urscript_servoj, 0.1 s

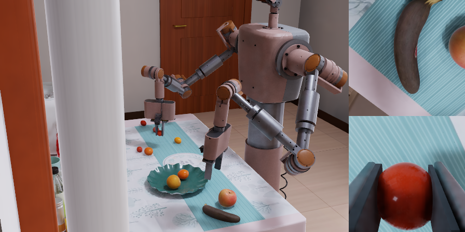R joints 145 -85 -123 -77 35 121 -22, 460 -181 88, 0 0 -100, 86 -51 0, 21. L joints -121 -57 118 -120 -52 119 -2, 443 422 178, 7 -7 -99, -72 -70 0, 78. Camera 989 1665 878, -29 -89 -35, -95 31 0
servoj([2.5354, -1.4909, -2.1519, -1.3440, 0.6049, 2.1116, -0.3849]) # right
rq_move(185) # right
servoj([-2.1084, -1.0028, 2.0512, -2.0961, -0.9001, 2.0731, -0.0273]) # left
rq_move(1) # left

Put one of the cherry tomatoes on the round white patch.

servoj([2.5215, -1.6103, -2.1972, -1.3404, 0.5647, 2.1140, -0.3004]) # right
rq_move(191) # right
